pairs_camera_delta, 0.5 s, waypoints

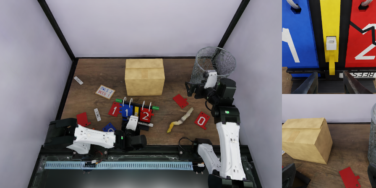R 270 -55 773, -32 -52 79, 94 -10 31, 93. L -42 165 906, 19 -46 87, 97 20 -11, 30. Camera 959, -1 -52 -86

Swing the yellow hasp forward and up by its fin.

R: position x=+0 y=+0 z=+0 | L: position x=+4 y=-5 z=+16 rotation rx=-0.4 ry=+1.4 rz=-0.1 grip=+1
